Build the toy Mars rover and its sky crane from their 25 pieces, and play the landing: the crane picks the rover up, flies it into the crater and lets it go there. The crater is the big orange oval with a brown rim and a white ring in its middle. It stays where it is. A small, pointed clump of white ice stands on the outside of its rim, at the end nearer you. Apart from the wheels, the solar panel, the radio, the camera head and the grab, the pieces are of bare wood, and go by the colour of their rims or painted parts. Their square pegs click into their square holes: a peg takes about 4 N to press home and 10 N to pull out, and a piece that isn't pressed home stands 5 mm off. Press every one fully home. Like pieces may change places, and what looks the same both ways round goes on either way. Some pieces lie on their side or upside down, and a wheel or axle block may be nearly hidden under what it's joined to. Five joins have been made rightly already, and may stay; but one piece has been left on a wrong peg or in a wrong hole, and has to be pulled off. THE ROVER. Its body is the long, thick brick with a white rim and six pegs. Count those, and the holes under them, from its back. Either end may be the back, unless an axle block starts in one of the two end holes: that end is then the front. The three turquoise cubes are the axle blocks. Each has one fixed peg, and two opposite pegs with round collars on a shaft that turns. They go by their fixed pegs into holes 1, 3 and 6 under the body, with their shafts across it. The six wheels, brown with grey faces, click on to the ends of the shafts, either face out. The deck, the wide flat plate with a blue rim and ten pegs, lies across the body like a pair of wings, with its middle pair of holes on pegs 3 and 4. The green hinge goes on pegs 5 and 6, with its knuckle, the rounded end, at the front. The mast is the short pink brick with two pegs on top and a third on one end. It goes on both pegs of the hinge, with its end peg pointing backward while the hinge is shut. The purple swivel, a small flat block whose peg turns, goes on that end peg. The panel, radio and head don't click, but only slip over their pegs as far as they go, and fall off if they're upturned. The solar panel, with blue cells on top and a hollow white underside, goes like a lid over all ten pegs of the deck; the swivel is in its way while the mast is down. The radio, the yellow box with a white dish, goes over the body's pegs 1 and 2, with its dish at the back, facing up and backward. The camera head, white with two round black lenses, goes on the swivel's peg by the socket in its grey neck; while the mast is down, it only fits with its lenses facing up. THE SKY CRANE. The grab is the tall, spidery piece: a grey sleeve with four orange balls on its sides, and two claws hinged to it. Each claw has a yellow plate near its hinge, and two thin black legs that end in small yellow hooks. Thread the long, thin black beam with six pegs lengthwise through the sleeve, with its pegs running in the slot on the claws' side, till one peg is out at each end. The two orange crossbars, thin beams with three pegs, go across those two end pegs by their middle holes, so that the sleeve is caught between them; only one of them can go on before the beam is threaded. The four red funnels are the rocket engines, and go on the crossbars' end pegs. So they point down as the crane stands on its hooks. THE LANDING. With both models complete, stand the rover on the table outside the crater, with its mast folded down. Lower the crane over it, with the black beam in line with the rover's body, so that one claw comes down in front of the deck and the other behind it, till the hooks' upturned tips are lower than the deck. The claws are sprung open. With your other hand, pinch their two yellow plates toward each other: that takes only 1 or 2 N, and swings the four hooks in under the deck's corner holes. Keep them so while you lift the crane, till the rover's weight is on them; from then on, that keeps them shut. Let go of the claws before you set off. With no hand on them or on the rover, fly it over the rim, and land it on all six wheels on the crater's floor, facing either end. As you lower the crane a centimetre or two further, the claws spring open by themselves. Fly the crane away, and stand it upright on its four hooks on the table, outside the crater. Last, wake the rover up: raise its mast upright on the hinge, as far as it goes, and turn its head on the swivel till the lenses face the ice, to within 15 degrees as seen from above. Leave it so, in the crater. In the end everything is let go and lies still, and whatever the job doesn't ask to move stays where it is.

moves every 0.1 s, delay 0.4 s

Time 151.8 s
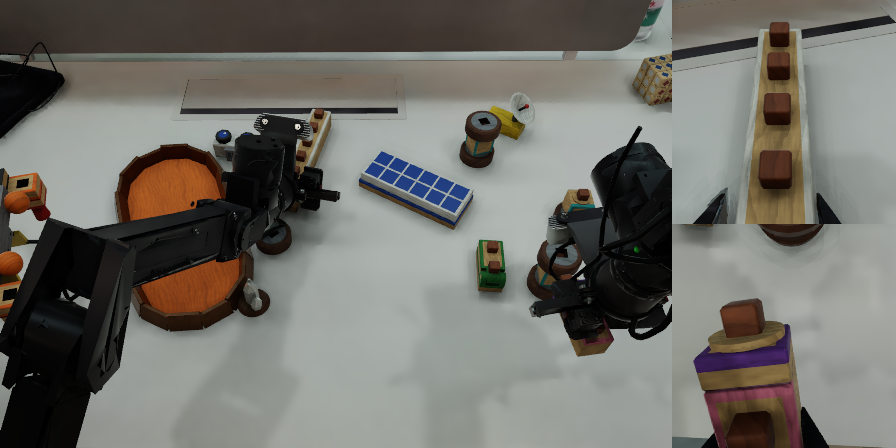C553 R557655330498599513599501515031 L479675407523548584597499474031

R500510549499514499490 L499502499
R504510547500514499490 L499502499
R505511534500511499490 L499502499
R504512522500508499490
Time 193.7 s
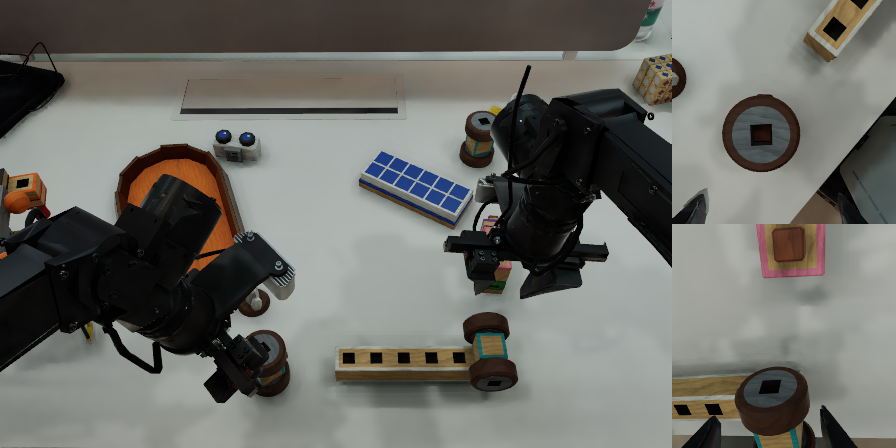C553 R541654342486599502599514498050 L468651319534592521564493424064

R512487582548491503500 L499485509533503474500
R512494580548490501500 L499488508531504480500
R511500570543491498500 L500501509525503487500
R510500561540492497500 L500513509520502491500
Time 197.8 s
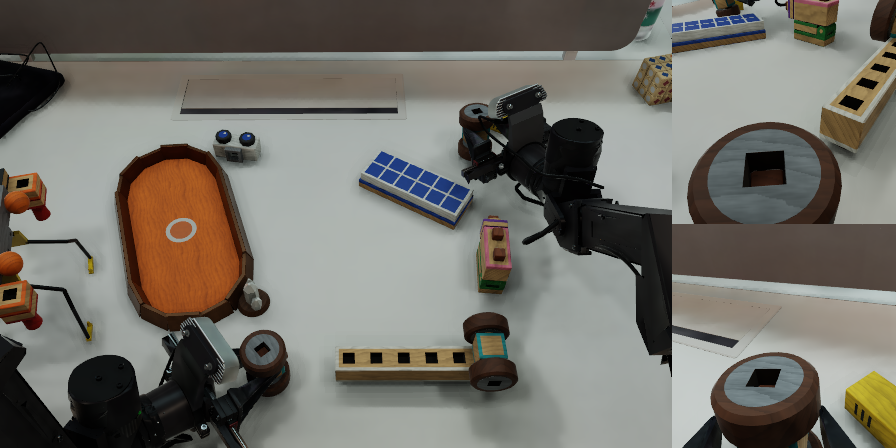C553 R548664419458521588590498543050 L474670326578525558560501420031

R500518497494501499490
R501518497494501499490
R500518496494501500490
R500518496494501500490
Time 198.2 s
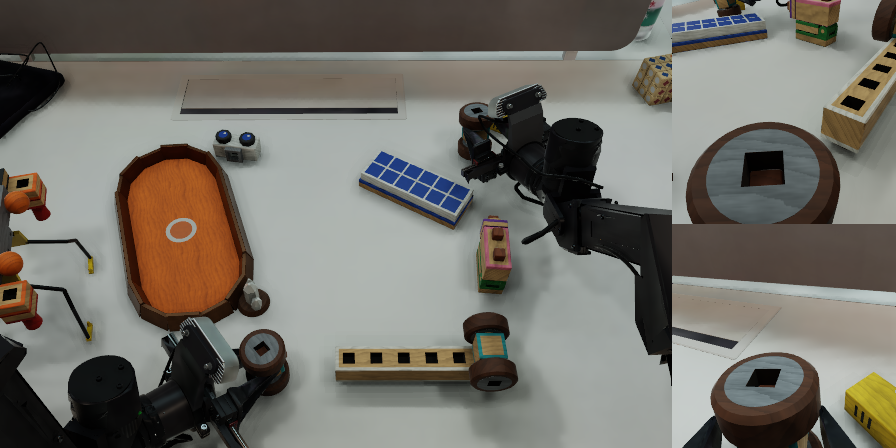C553 R548664419458520588590498543050 L474670327577525559560501420031

R500518497494501499490
R500518497494501499490
R501518497494501499490
R501519496494501500490
R500519496494501500490
R500518496494501499490
R501518497494501499490
R501517497495500500490
R501517497494500500490
R500517496494500500490
R500517496495500499490
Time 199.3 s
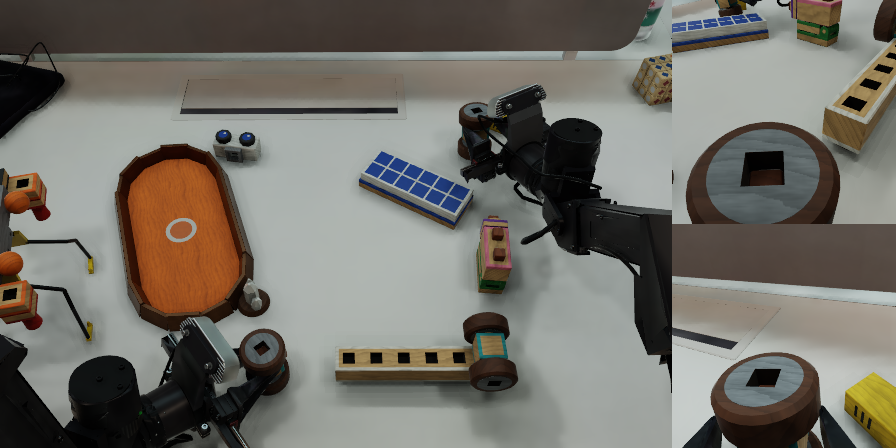C553 R547664419458520589590498543050 L474670327577525559561501421031

R501517496495501499490
R501517496495501500490
R501517497494500500490
R501517497494500500490
R501517496494500499490
R500517496495500499490
R500517496494500500490
R501517496494500500490 L500487500
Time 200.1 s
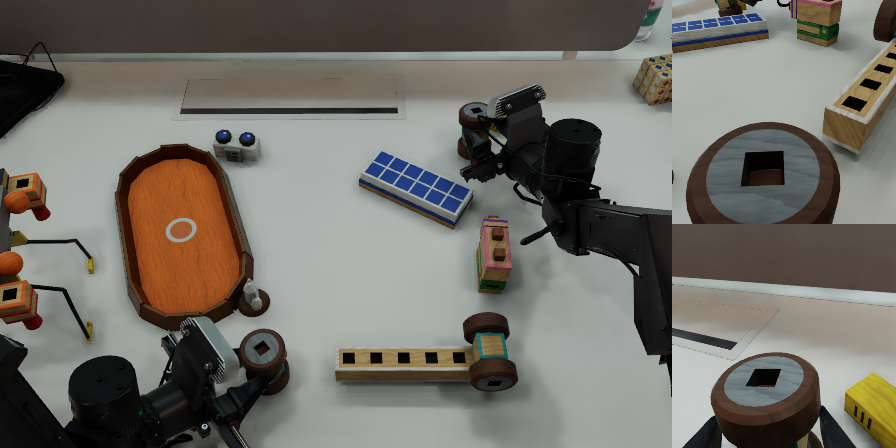C553 R547664419459520589590498543050 L474670327577525559561501421031

R501517496494500500490 L501474500501501501490
R501517496494500500490 L504469500503503507490
R500517496495500499490 L507475499504504514490
R500517496495500499490 L511484497507508526490
R501517496494500500490 L513491497510511535490
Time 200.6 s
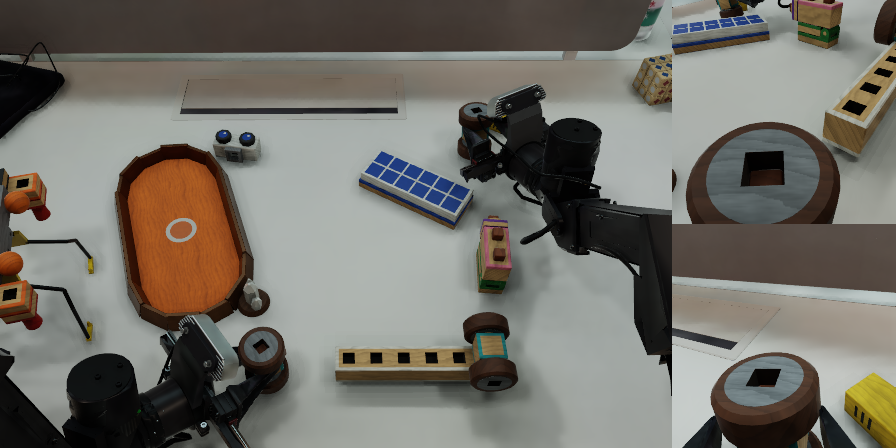C553 R547664419459520589590498543050 L474667327577524559561501421031

R501517496494500500490 L514496496513517542490
R501517496494500500490 L514500496515521546490
R500517496494500500490 L514503495515526546490
R501517496494500499490 L513505495514529546490
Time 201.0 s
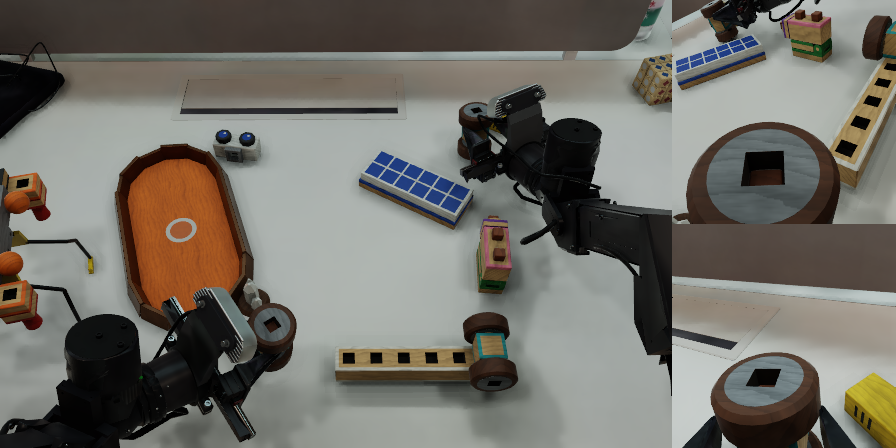C553 R547664419459520589590498543050 L479655328574537556550525417031

R501517496494500499490 L512507495513532545490
R501517496494500500490 L511506495512535543490
R501518496494500500490 L511505495511537541490
R500517496494500500490 L510504495509539540490
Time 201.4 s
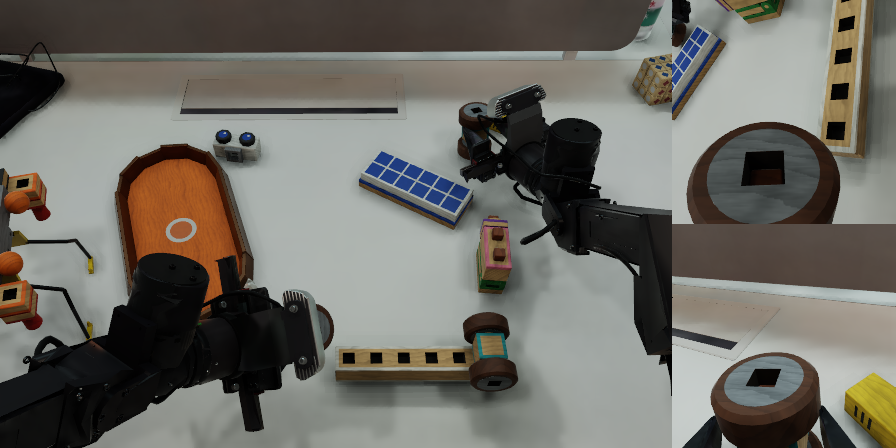C553 R547664419459520589590498543050 L485653328562563547509554416031

R501517496494500500490 L509505495507540539490
R501517496494500499490 L508506495506541538490
R501517496494500499490 L506506495504539535490
R501518496494500500490 L505504495502537532490
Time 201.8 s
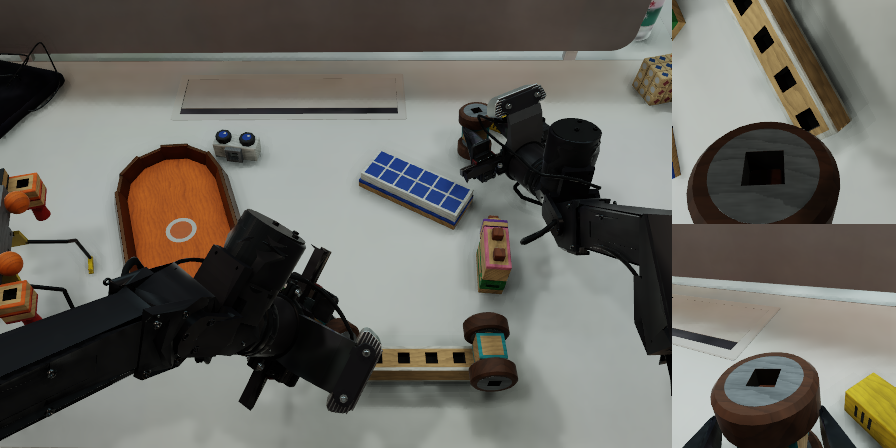C553 R547664419459520589590498543050 L493655327537586534439550439031

R501518496494500500490 L502506495500530525490
R500517496494500500490 L500509495499524520490
R500517496495500500490 L497512496498514512490
R501517496494500500490 L496514498499507506490
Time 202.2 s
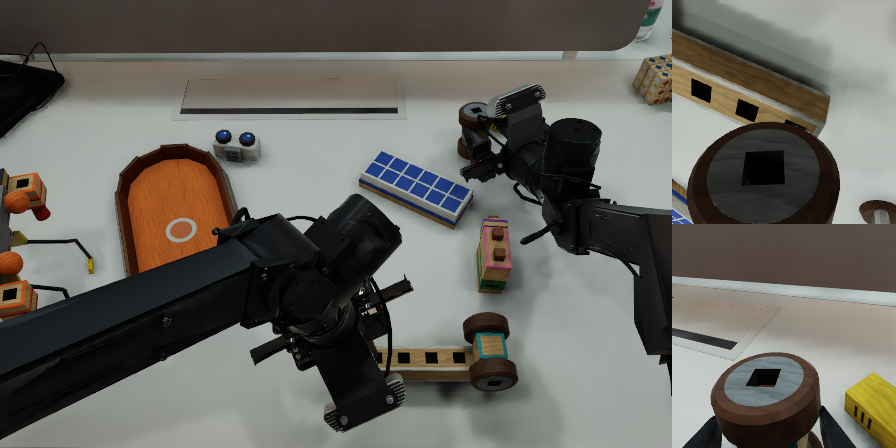C553 R547664419459520589590498543050 L497657327515595527406523474031

R501517497495500499490 L496509498499502503490
R500517496494500499490 L497503499
R501517496494500500490 L498499499
R501517496494500500490 L498498499
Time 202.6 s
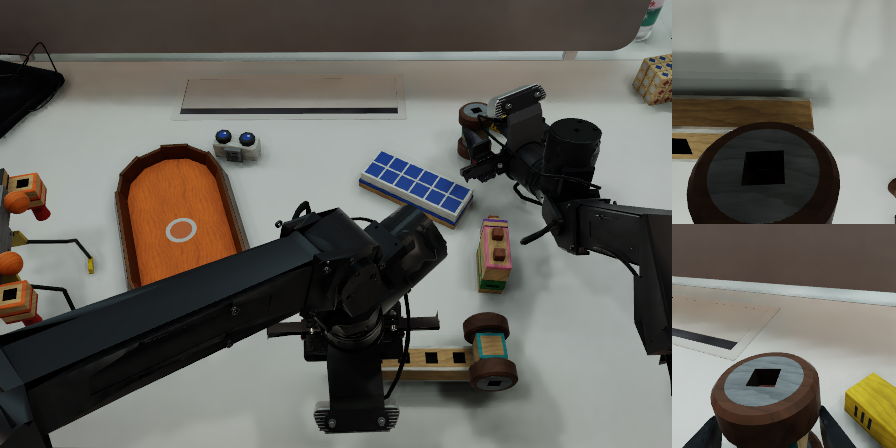C553 R547664419459520589590498543050 L499662326502597524400502500031

R500517496494500500490 L498498499
R501517496494500500490 L498498499
R501517496494500499490 L497498499
R501517496494500499490 L498499499
R501517496494500500490
R501517496494500500490
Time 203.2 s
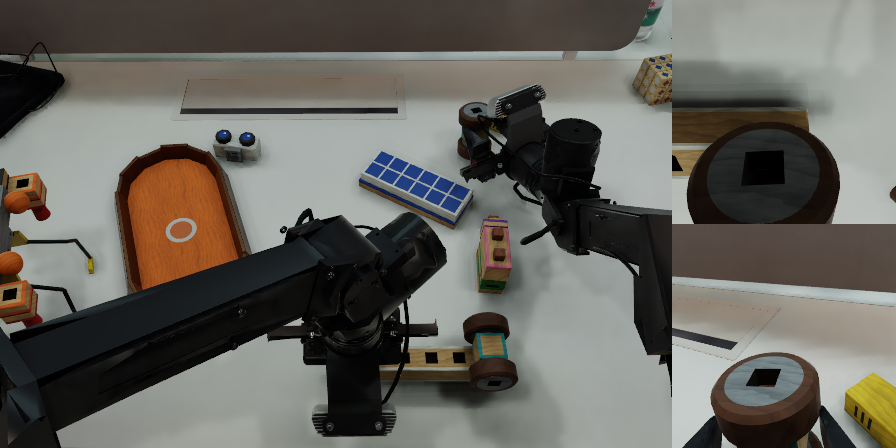C553 R547664419459520589590498543050 L498663326501597524400501501031

R501517496494500500490
R501517496494500500490
R501517496494500499490
R500517496494500499490 L499500499
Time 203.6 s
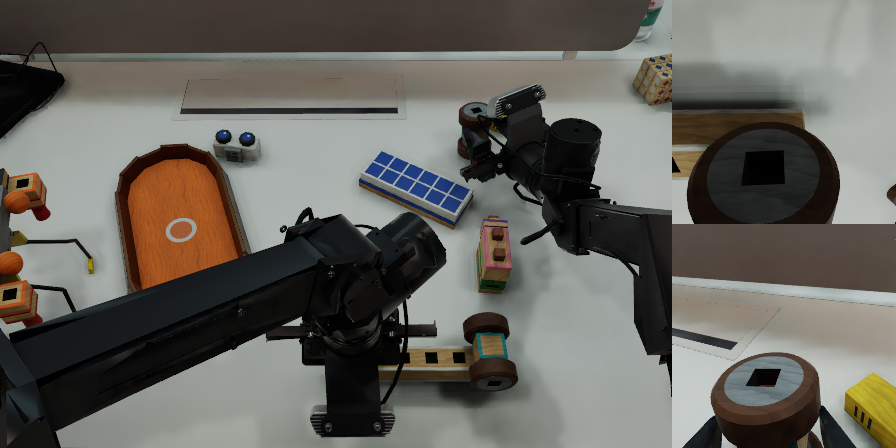C553 R547664419459520589590498543050 L498663326501597524400500501031

R500518496494500500490 L499500499500501501490
R501517496494500500490 L499501499
R501517496494500500490 L499502500
R501517496494500500490 L500503500
R501517496494500499490 L500503500
R501517496494500499490 L500505500
R501517496494500500490 L501506500
R501517496494500500490 L501505500
R501517496494500500490 L501503500
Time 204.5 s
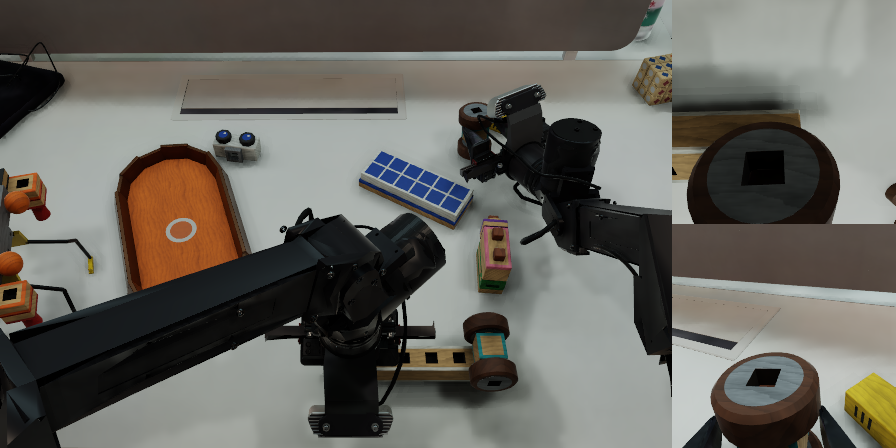C553 R547664419459520589590498543050 L497663326500597523400500502031

R501517496494500500490 L501503500
R501517496494500499490 L501503500
R501517496494500499490 L500503500
R501518496494500500490 L500502500
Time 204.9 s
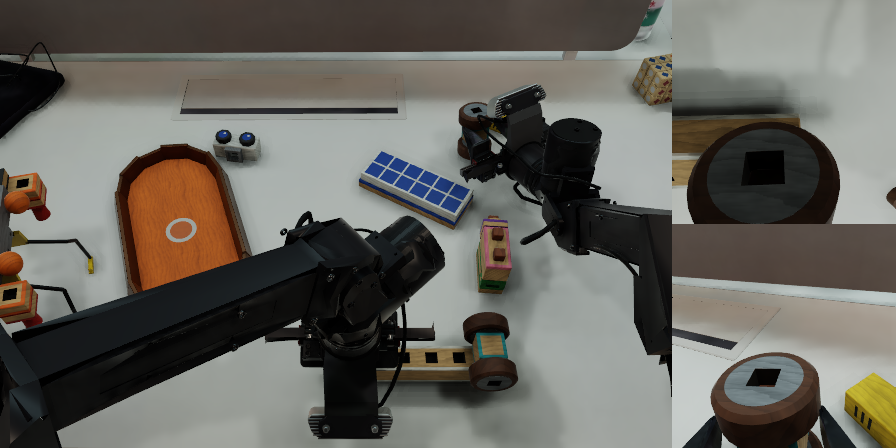C553 R547664419459520589590498543050 L497664326500597524400500502031

R501517496494500500490
R500517496494500500490
R500517496494500500490
R501517496494500499490
R501517496494500499490
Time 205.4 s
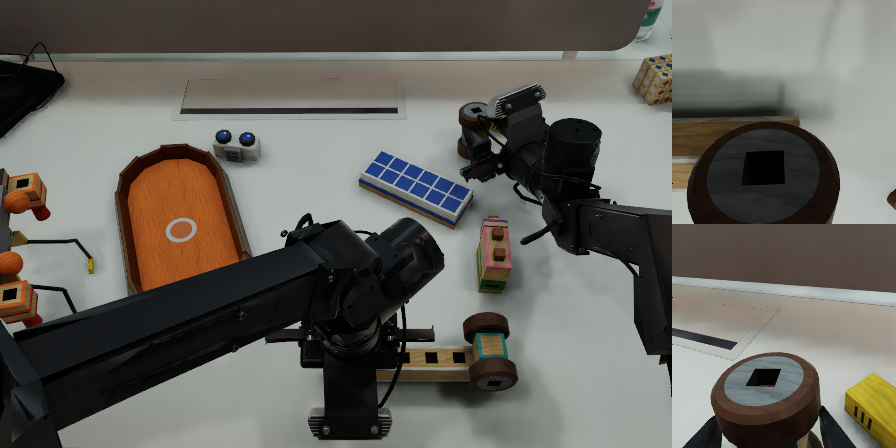C553 R547664419459520589590498543050 L497665326500597524400500502031

R501517496494500500490
R501517496494500500490
R500517496494500500490 L499506498498500500490
R500517496494500500490 L497511496497500501490
R501517496494500499490 L497512494496500501490
R501517496494500499490 L496513492495500502490
R500517496494500500490 L496511492495500502490
R501517496494500500490 L496509493495500502490
R501517496494500500490 L496509493495500502490
R500517496494500499490 L496509492495500502490
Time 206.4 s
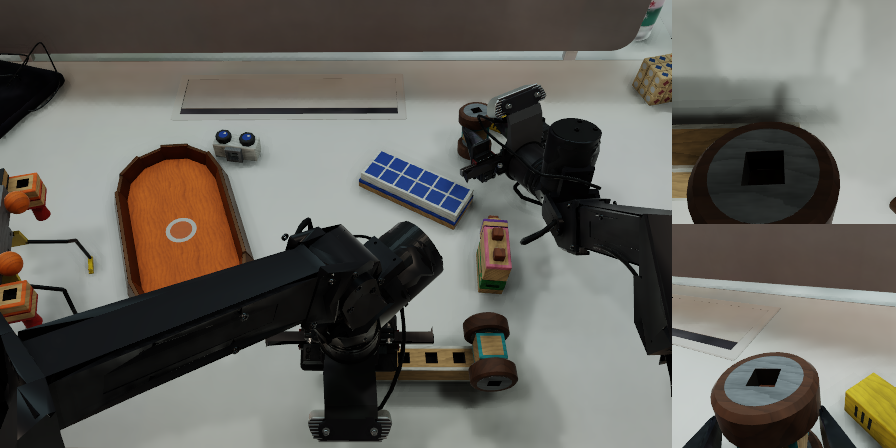C553 R547664419459520589590498543050 L497666326500597523400500502031

R500517496494500499490 L498505496498500500490
R501518496494500500490 L500500500500500499490
R501517496494500500490 L501499501501500499490
R501517496494500500490 L501499502
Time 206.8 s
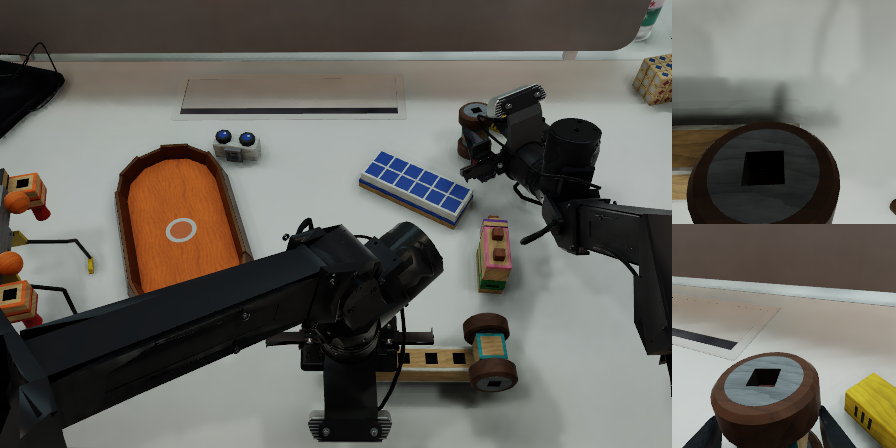C553 R547664419459520589590498543050 L497666326500597523400500502031

R501517496494500500490 L501499502
R500517496494500499490 L501499502
R501517496494500499490
R501517496494500500490
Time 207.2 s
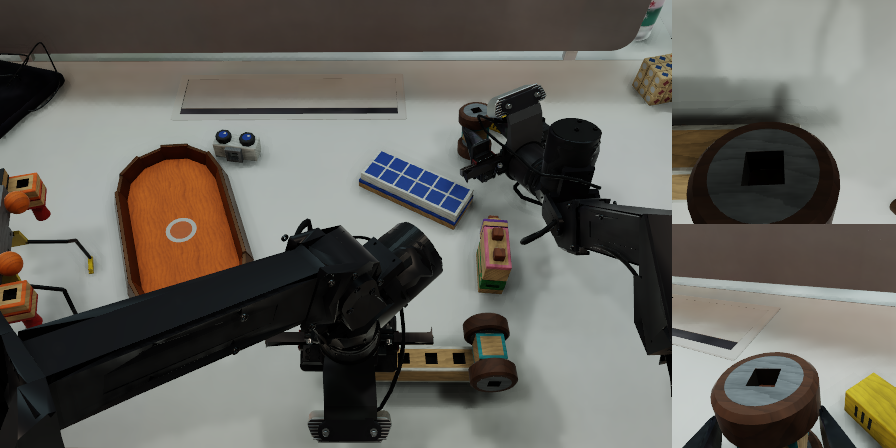C553 R547664419459520589590498543050 L497666326500597523400500502031

R501517496494500500490
R501517496494500500490
R500517496494500500490
R501517496494500499490
R501517496494500499490
R501518496494500500490
R501518496494500500490
R501517496494500500490
R500517496494500499490
R501507497498500499490
R502497498502499499490
R502498498501499499516
R501499498500499500516
R500499499500499500513
R500487502505499499500
R500488502505499499500
R500488502505499499500
R499488501504499500500
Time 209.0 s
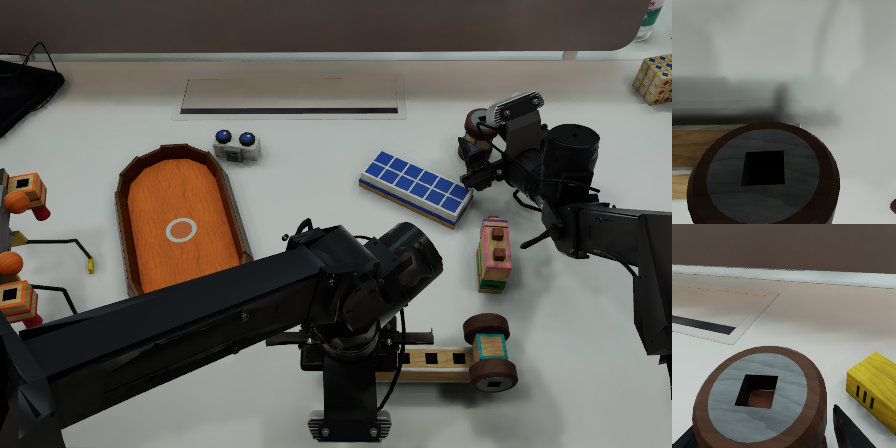C553 R548668418459524588590499543063 L497666326500597523400500502031

R499489501504499500500
R499491501503500500500
R500492501
R500494501
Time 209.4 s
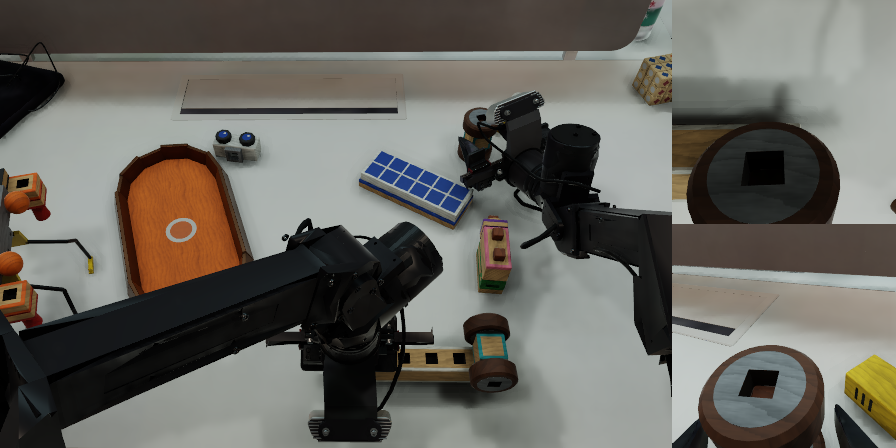C553 R548667418459523588590498543064 L498666326501597523400500502031

R500495501
R500495500
R500496500
R500497500
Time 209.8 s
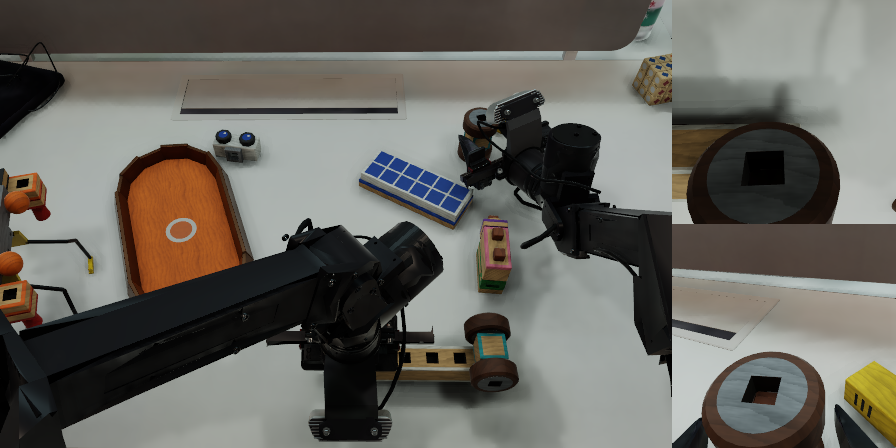C553 R548666418459522588590497543064 L498666326501597524400500502031

hold
hold
hold
R499508501497500500500
R498515503494500500500
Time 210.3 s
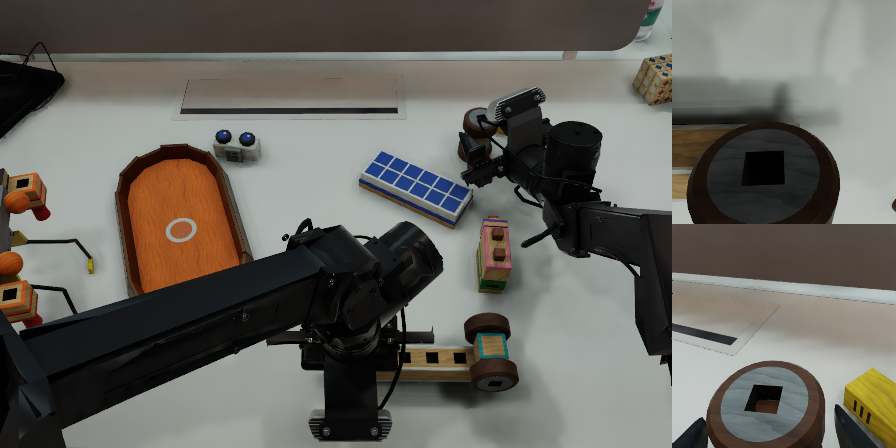C553 R548665418459521589590496543064 L498666326501597524400500502031

R498518503492500500493
R499521502492500500493
R499517500494500500494
R499511500496500500500
R500507500
R500506501
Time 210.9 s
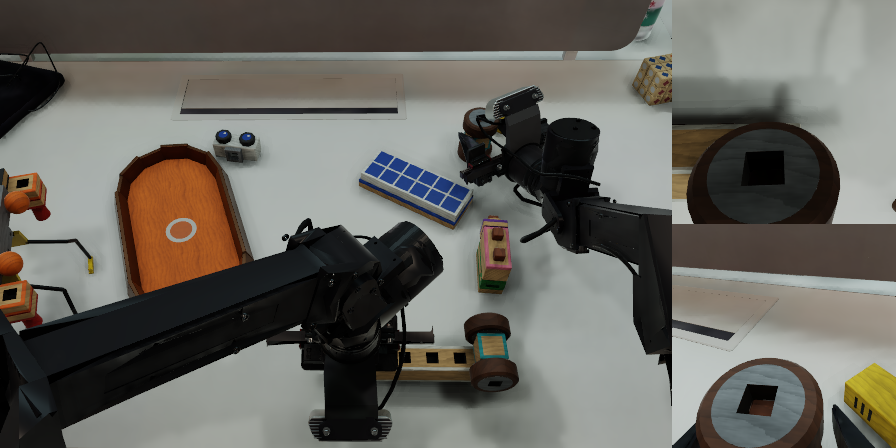C553 R547668419459526587590499543058 L498666326501597524400500502031

R500506500
R500506500499500500463
R500506500499500500463
R500504500499500500476
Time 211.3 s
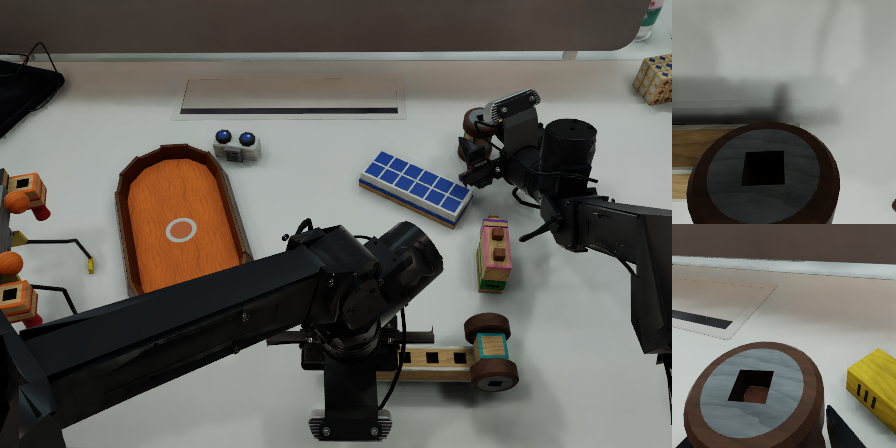C553 R547669419459527587590499543056 L498666326501597524400500502031

R500502500500500500488
R499502500500500500488
R500501500500500500488
hold
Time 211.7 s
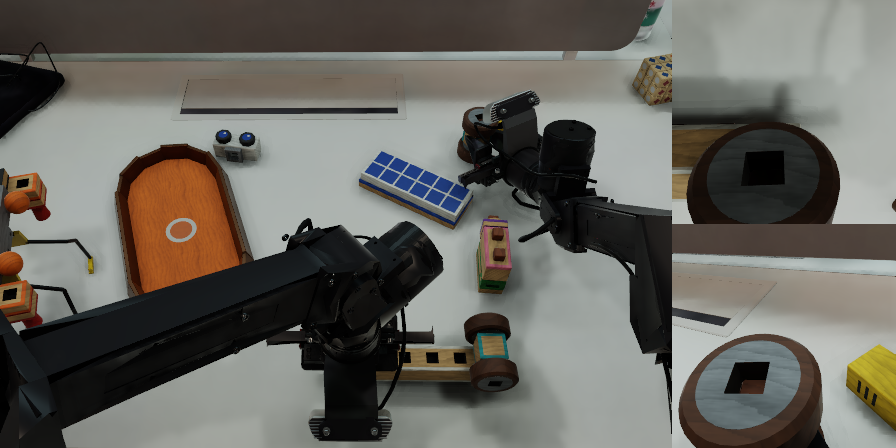C553 R547670419459528587590500543031 L498666326501597524400500502031

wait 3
R500502500 L501500499501500500532
R500502500 L501500499501500500532
L499500499500500500523
L497500498500500501505
R500490500 L498489495
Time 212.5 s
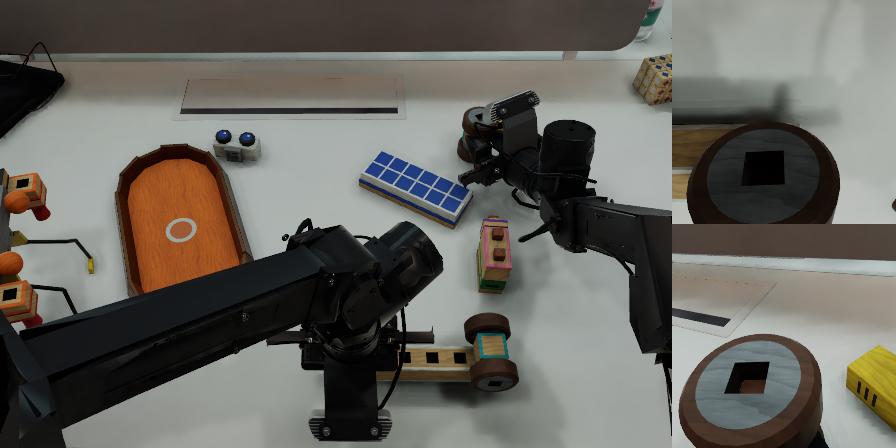C553 R547670419459528587590500543031 L498666327501597524400501502039

R500477500 L499478492
R498469494499499496490 L496467489499498499500
R496461490501498492490 L492464487499497498500
R490460477502495483490 L479469490498489494500
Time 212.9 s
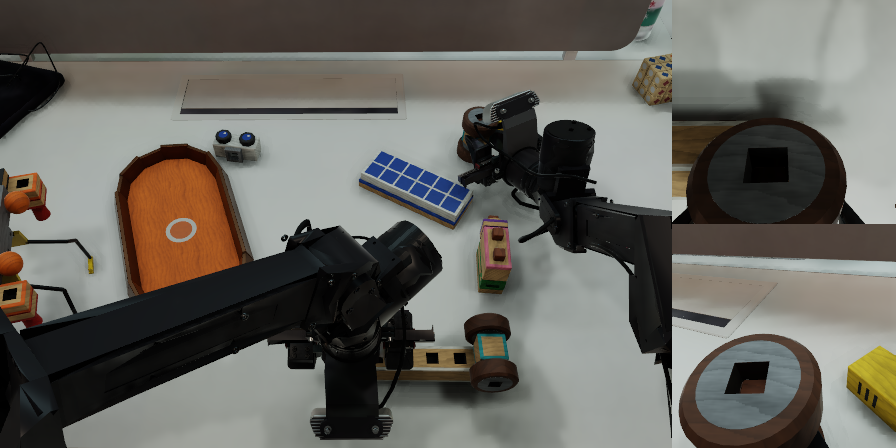C553 R547670419459528587590500543031 L498666327502597524400501502062

R485466466501493475490 L470475492498483490500
R479469452499487465490 L457477494497474484500
R477468445499483459490 L449475495498468479500
R477473440499477456490 L452474496498467477500
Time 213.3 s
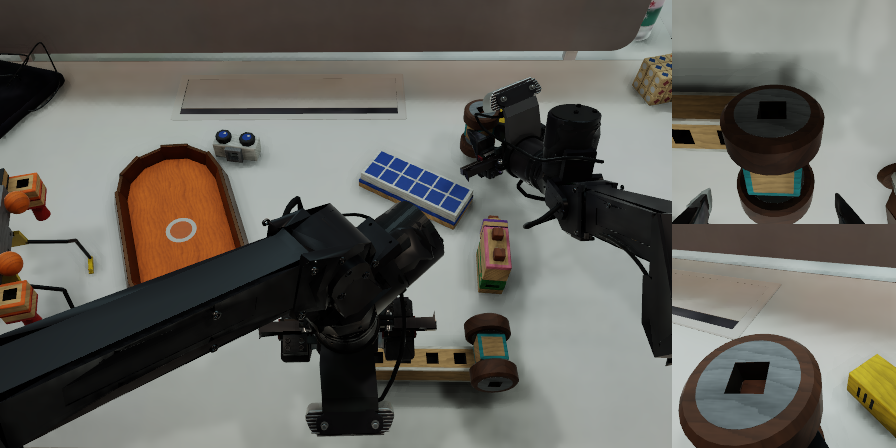C553 R547663416460534585590495544031 L497655324504597525400504499062

R478482439498474455490 L458475496498469479500
R479493438497470455490 L468482496498474482500
R480498439496468456490 L472485496498478485500
R480498441496465459490 L481490497499485489500
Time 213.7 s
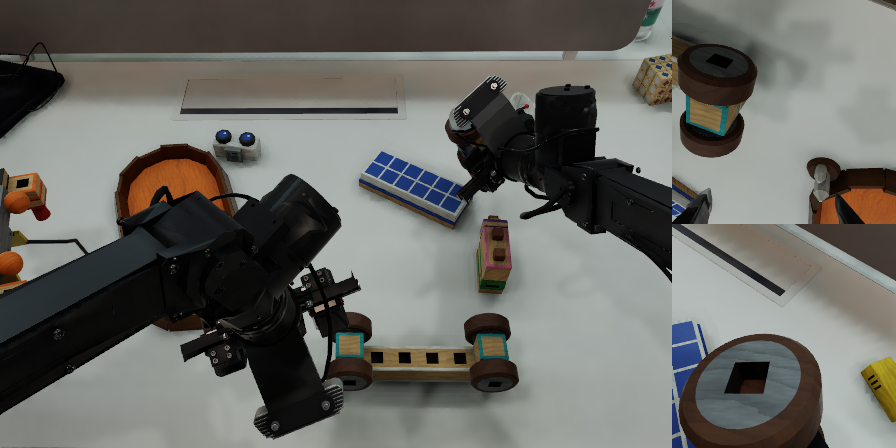C553 R538651395464554576566457562031 L477644322517594528412527461062

R481498443496463461490 L487493497499489492500
R482498444496461464490 L495497498499494495500
R482497446497459465490 L500499498499498497500
R483500448497457467490 L502500499
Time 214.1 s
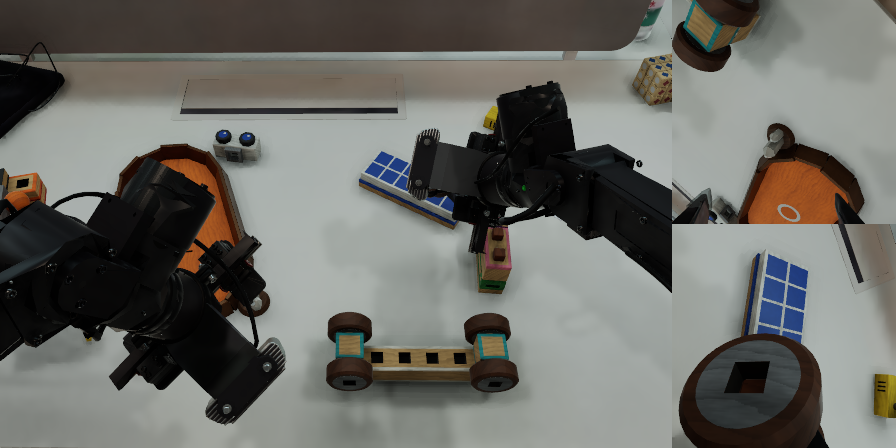C553 R529650372472576559508440580031 L465637321525590534434542438062

R483503449496456468490 L502501499
R485506451495456470490 L502501499
R486508452495456472490 L502500499
R489506459496460476490
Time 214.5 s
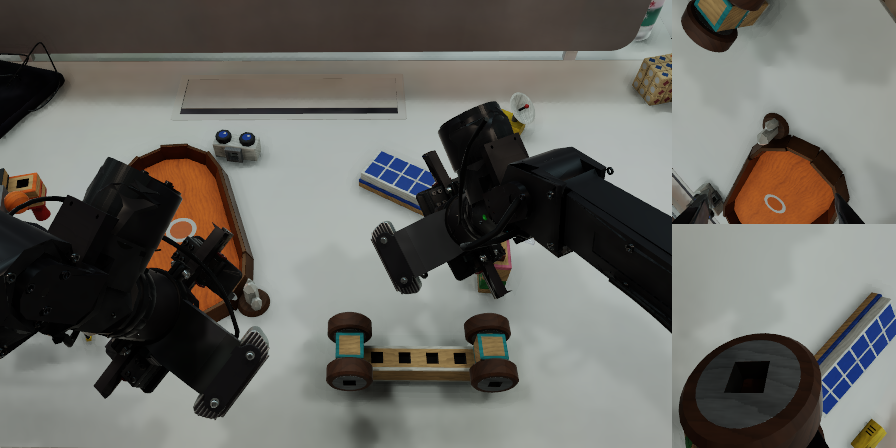C553 R523651354481587545451452573031 L464637321527590535438544435062

R491506464496464479490
R495508474497473484490
R497511482498480488490
R501514491499490493490
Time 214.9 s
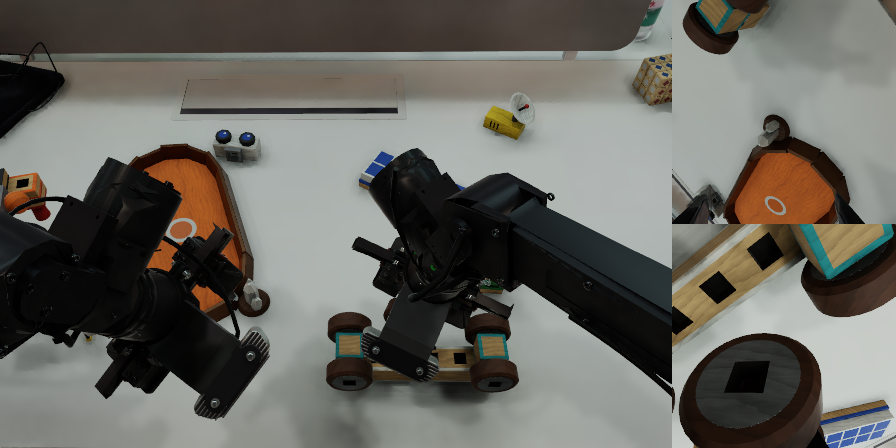C553 R516655336493595531408481535031 L464637321528590535438544435062

R503514497500496497490
R502507501
R501502502
hold
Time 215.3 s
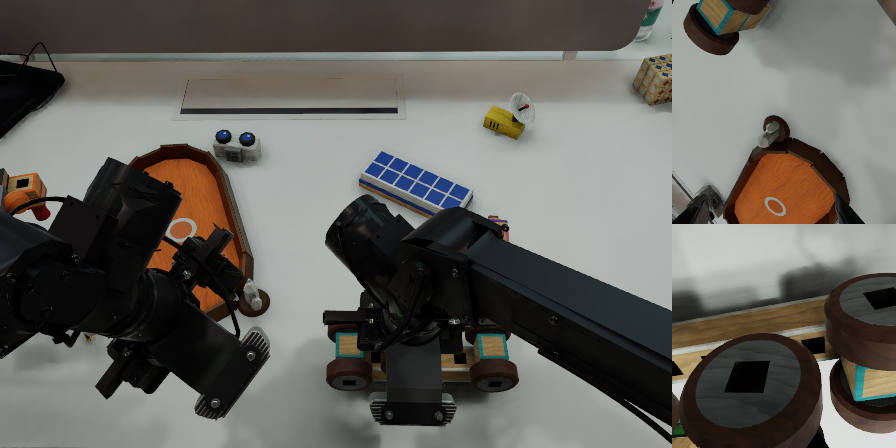C553 R513659326501596526400500503031 L464637321528590535438544435062

hold
R502499500
R502499500
R502499500
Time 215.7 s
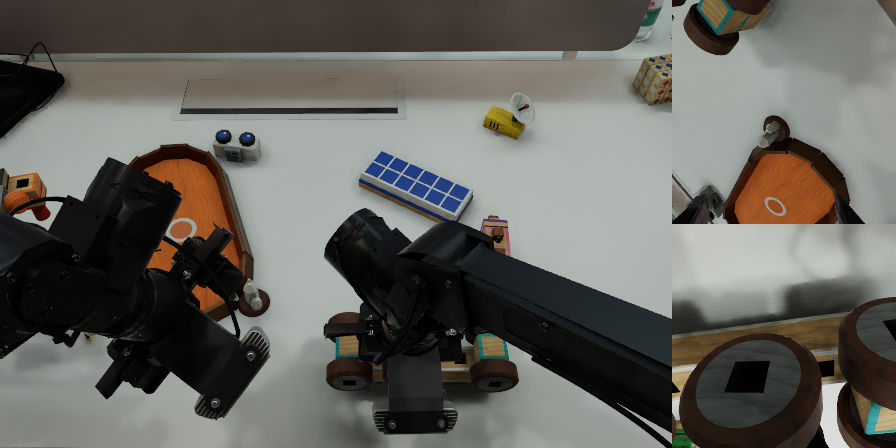C553 R513662326501596527400500502031 L464637321528590535438544435062

hold
R502499500
R503499500
R502499500
R501500500
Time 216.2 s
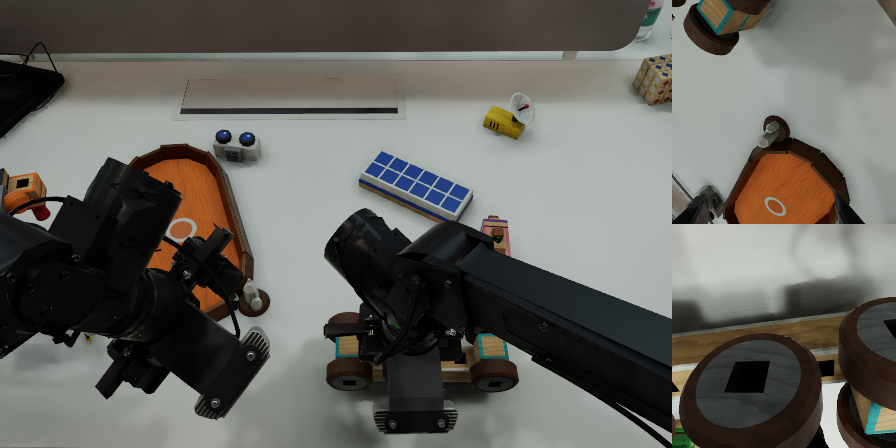C553 R513662326501596527400500501031 L464637321528590535438544435062

R500501500501500499490
hold
R500501501
R499502500
R498504500
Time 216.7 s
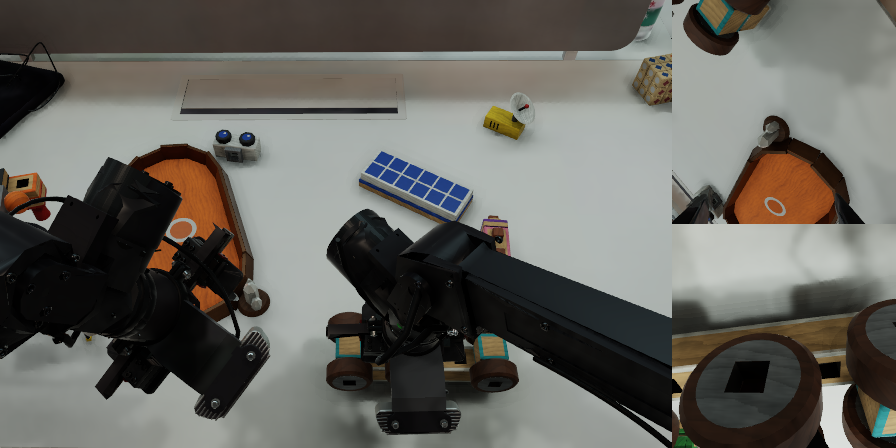C553 R514662326502596527400501502031 L464637321528590535438544435062

R498505500
R498504500
R498504500
R498504499
